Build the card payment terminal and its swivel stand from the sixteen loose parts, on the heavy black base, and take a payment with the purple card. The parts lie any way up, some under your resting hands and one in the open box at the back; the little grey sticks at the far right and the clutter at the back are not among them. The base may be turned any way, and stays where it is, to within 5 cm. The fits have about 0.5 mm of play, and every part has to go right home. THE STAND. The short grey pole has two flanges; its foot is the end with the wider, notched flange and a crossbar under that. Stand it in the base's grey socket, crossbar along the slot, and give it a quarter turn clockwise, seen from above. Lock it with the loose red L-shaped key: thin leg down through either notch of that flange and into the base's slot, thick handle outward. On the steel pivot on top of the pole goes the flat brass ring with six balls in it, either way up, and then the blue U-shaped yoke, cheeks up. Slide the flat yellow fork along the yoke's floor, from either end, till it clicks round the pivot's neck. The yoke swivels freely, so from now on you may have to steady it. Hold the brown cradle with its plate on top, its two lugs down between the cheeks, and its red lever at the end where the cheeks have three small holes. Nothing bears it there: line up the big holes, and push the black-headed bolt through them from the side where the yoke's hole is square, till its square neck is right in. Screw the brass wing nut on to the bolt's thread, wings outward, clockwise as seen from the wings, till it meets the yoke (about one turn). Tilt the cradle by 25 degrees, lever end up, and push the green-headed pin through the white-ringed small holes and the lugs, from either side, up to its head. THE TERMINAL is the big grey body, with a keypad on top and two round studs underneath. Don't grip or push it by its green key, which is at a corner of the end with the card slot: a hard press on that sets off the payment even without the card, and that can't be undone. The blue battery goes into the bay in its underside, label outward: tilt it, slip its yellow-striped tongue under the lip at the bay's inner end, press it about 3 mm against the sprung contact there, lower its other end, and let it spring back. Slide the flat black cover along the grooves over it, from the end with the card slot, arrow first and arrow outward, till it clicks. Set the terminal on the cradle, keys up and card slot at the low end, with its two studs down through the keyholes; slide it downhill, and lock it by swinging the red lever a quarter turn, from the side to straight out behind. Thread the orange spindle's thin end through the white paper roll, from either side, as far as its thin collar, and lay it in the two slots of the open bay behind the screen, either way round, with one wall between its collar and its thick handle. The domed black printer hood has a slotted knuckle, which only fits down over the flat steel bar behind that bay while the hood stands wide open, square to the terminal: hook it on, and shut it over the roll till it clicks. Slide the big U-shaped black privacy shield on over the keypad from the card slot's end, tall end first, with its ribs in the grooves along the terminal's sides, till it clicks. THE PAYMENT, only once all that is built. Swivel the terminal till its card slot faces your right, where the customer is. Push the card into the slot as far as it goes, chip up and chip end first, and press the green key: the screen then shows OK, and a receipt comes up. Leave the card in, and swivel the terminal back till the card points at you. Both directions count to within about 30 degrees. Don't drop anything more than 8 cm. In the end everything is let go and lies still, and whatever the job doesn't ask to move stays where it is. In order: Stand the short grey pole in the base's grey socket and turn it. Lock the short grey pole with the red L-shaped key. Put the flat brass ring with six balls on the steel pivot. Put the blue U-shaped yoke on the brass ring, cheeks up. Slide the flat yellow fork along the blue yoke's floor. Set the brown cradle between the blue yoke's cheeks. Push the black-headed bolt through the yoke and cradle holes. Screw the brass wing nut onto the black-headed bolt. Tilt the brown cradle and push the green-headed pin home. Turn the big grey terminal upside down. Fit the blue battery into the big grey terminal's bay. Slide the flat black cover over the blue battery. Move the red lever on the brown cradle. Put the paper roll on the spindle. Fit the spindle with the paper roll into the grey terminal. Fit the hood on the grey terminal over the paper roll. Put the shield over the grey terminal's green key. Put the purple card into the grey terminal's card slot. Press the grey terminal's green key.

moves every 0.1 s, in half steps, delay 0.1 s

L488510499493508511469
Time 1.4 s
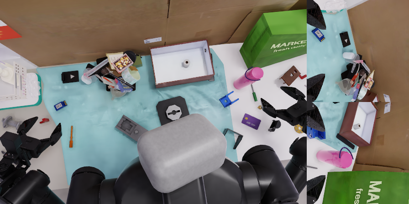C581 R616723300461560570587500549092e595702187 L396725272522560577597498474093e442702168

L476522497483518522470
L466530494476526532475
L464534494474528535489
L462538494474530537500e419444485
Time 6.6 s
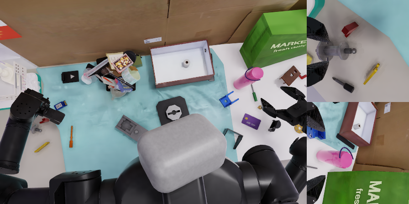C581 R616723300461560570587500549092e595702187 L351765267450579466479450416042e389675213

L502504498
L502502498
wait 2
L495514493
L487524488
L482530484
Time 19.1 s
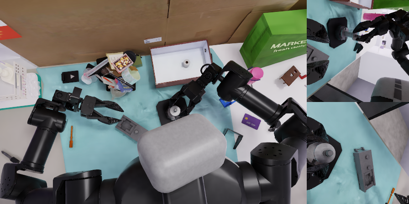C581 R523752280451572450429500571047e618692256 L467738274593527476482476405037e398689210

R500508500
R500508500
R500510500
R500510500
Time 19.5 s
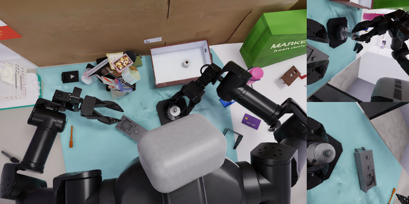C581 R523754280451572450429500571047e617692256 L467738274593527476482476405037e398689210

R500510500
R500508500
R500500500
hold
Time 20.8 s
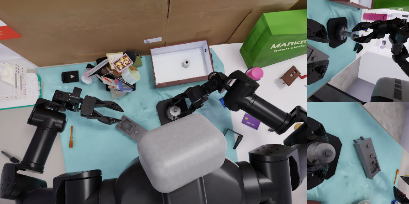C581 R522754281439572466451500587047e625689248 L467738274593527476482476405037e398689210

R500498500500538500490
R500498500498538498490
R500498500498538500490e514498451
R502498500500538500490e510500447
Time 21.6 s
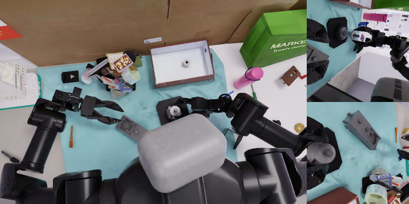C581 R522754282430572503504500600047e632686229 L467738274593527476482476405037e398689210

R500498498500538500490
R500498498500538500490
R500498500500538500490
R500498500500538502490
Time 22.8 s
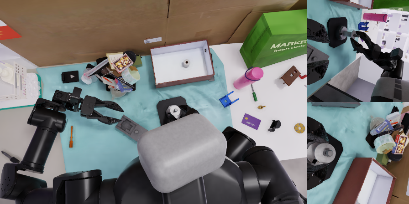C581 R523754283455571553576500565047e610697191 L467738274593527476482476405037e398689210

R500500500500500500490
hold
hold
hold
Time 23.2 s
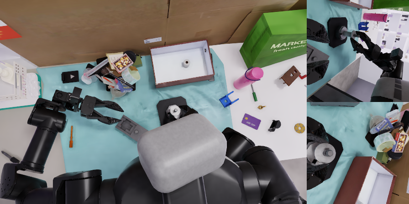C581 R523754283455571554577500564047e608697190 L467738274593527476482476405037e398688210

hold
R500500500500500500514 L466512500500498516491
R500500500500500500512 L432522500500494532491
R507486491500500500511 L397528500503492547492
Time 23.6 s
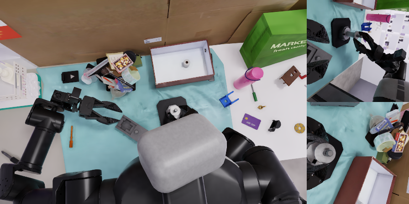C581 R523754283455571554577500564050e609697190 L463740274591534477485475404034e396685209

R516472480500500500505 L384532497502492553500
R523468474 L385530499500494552500
R525470473 L392528498501494548500
R516482484 L418522499502494538500
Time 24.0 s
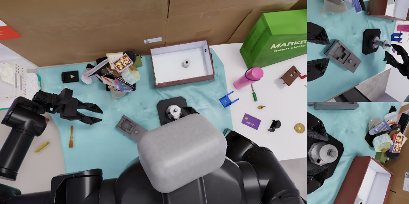C581 R526749279455571554577500564057e611693187 L441746275575564483500474404029e387668208

R507494495 L436516495501496530500
L434518494499496530500e487444507
L420522497500496536500e487418527
L428520498500496532500
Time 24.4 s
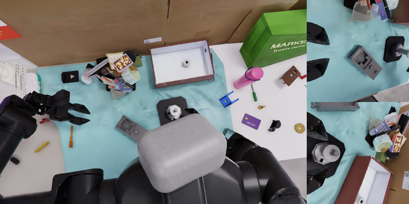C581 R527747278455571554577500564058e612691185 L426750275559580486510476404029e383654209

L434514492499498528500
L434518494499496530500e501426540
L422520499500494536500e503424543
L426520494498498534500
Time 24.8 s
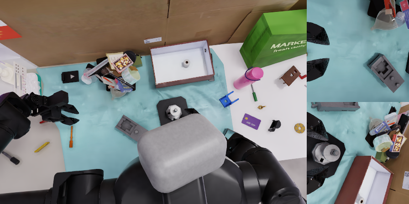C581 R527748278456571554577500564058e613691185 L412754275540591489519480404029e382640215

L442516493499498526500
Re509498509 L434518494501496530500
Re511498509 L422522497500494536500
L432520496498496532500
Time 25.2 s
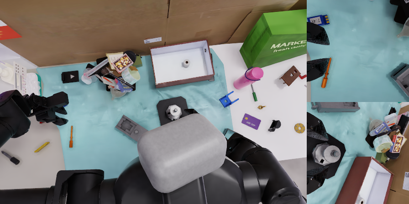C581 R527747277455571554577500564058e613690186 L397758274519598490526485405028e383634219

L446516500501498524500
L432518500503496530500
L414522498501494540500
L414522498499494540500e501526524
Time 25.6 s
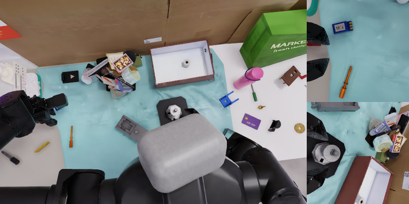C581 R527747278455571554577500564058e614690186 L382761274496599491532492406028e383634222

L420522499500494538500e504526535
L454516501501496522500
L490508499
hold
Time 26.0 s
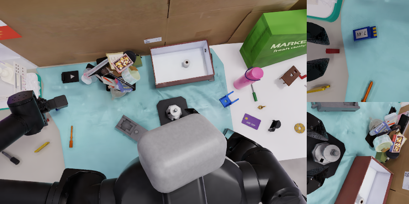C581 R527748278455571554577500564058e614690187 L370765274476597490536500407028e384638227

hold
hold
L494512499
L492526499
L490534497
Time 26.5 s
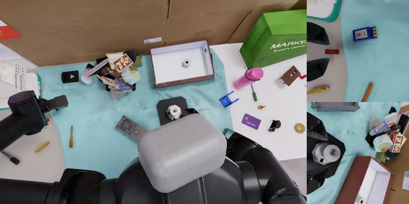C581 R527748278455571554577500564058e614690187 L369767274475596491536500407028e384639228

L490534497
L490534497500502500500
L490534497
L494520495500502500471
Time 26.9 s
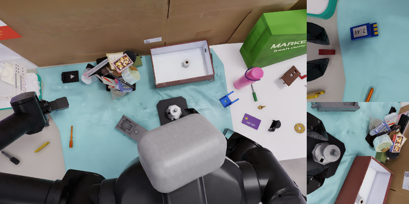C581 R527748278455571554577500564058e614690187 L368773273476597491536500407028e385641231

L496506498500500500471
L498500502500500500480
L500500500500500500488
L500500500500500500488
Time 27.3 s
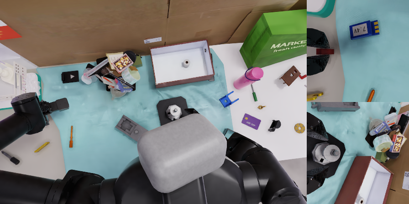C581 R527748278455571554577500564058e614690186 L367775273475597491535500406013e385642231

L500500500500500500488
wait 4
R502508482495504507500 L504468500
R504516464488510515500 L506436501500500498490
R507526453484510512500 L551436508506500483490
R509522461487510511500 L592452508509500471490
R504514478493504507500 L572476506508502479490
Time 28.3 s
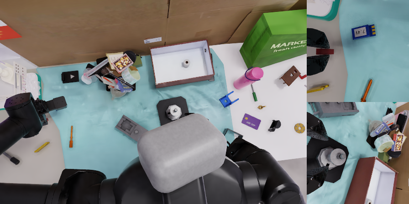C581 R528750273452570552580510559058e614684180 L373765273482598492535499406013e383639222

R504514478493504505500 L576480509508502479490e499484476
R503514474491506509500 L602478504509502471490e501468488
R504516466489508511500 L622476508512504465490
R508518469489508509500 L616478505510504465490
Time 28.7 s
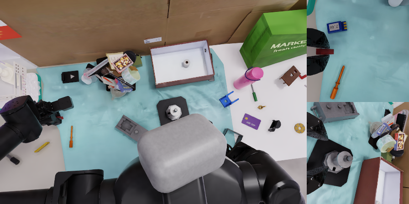C581 R528752268450570551581518555058e613679175 L393761275502600499533498406013e382636216

R504518468489508511500 L616482503510504465490
R504516468491508511500 L618484505510504465490
R506518466491508509500e502470484 L620486504510504465490
R506518464489508511500e502474486 L622488504510502463490
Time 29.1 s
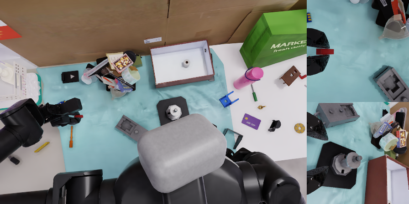C581 R528754263447569550582528549058e612674171 L417757276527596506530497405013e383633215

R507522460486508513500 L625490502510502463490
R507524455486510515500 L624492504510502463490
R506516468491508509500 L626492504510504463490
R504510482494502501500 L627494502508502463490
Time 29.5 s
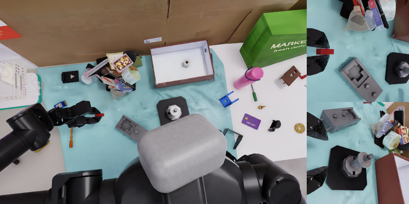C581 R529758256444568548582538542058e611669168 L442755277551585512527497404013e382640212

L627496500508502463490
L627496502510502463490
L627498502510502463490
L627500502509502461490
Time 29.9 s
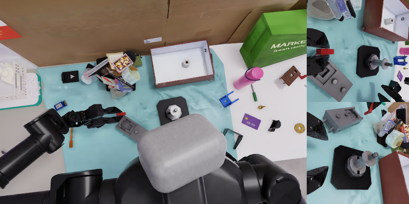C581 R530759255444568547582539541058e611668167 L467753278571568517525498403013e384658208

L626502504509502461490
L626504506510502463490
L626506506510502463490e582630473
L624508504509502461490e595626477
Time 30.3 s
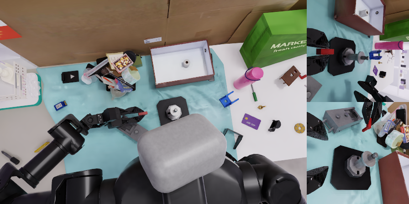C581 R530759255444568547582539541058e611668167 L492754279587546518521499402013e394681204

L606510506508500467490
L590512506507500473490
L550506506504500484490
L518504502
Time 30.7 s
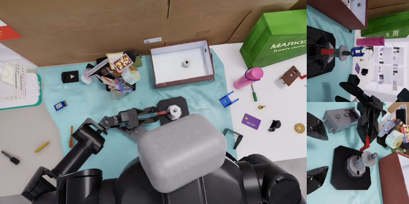C581 R530758255444568547582539541058e611668167 L512755279595526520520500402013e409699202

hold
hold
hold
L508500501
L518502500500500502490
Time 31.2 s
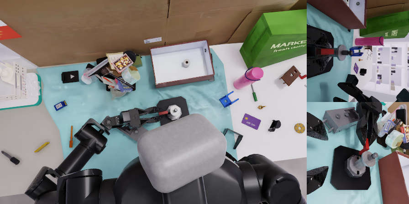C581 R530758255444568547582539541058e611668167 L513755280595525520520500402013e411701202

L520506500
L518506500
L510506501
L502504500
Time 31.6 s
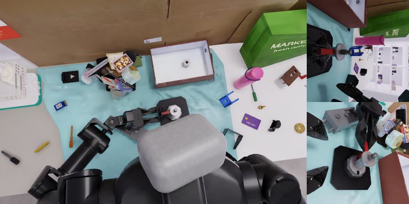C581 R530758255444568547582539541058e611668167 L516756280595525520520500402013e412702202

hold
hold
L500506500
L500508500
L500508500
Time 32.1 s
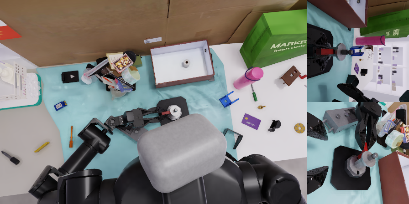C581 R530758255444568547582539541058e611668167 L516757280595526520520500402013e413702203

L502504500
L502506500
L502506498
L500508498
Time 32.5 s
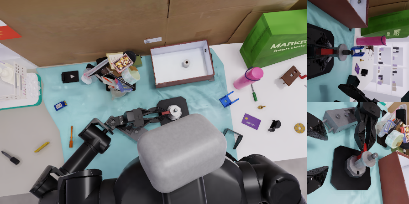C581 R530758255444568547582539541058e611668167 L516758280595525520521500402013e413703203

L500506498
L500506500
L502506500
L502508500
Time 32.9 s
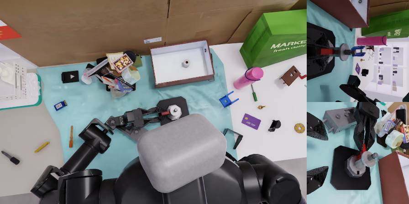C581 R530758255444568547582539541058e611668167 L516759280595526520521500402013e414703203

L500504500
L500504500
L500506500
L500508500
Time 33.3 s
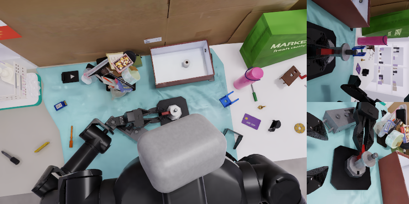C581 R530758255444568547582539541058e611668167 L516761280595525520521500402013e414704203

L500506500
L500506500
L500506500
L500506500
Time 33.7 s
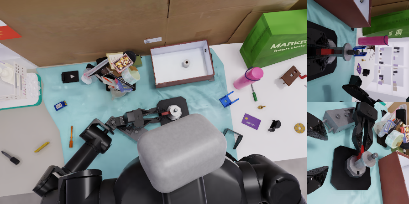C581 R530758255444568547582539541058e611668167 L516762280595525520521500402013e415704203

L500504500
L500506500
L500508500
L500508500
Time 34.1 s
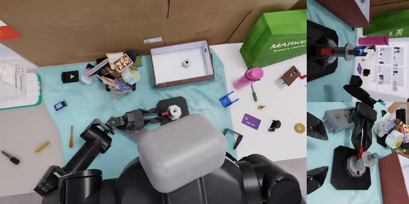C581 R530758255444568547582539541058e611668167 L516763280595525520521500402013e416705203

L500506500
L500506500
L500506500
L500508500
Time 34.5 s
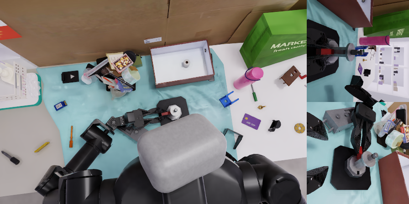C581 R530758255444568547582539541058e611668167 L516764280595525520521500402013e416705204

L500506500
L500506500
L500506500
L500508500
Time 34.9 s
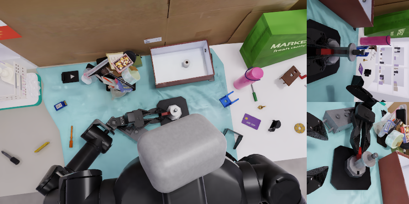C581 R530758255444568547582539541058e611668167 L516765280595525520521500402013e417706204

L500506500
L500500500
hold
hold
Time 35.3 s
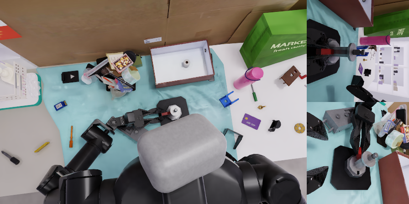C581 R530758255444568547582539541058e611668167 L516765280595525520520500402013e417706204

hold
hold
R536496502498504496508 L500500500500500498514
R570494502497508492508 L500500500500500498510
R606494502497512488506 L470494495500500500508
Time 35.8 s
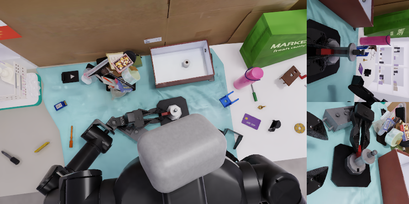C581 R534758255446569547584539539061e612665166 L516765280595525520520500402016e417705204

R625492500496514485500 L443484487
R637496500496516483500 L435484487
R637498502496516483500 L447482488
R639504500496518483500 L465480492
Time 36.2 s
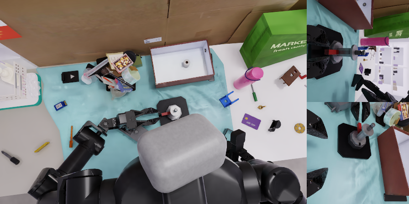C581 R557756256457575551590532530065e612653163 L507763278595525520521500402021e412701202

R641508500496518483500e478464481 L474480495
R639510500498520484500e478474483 L480478496
R641508502498522484500 L480478496
R639510500498522486500 L480478496
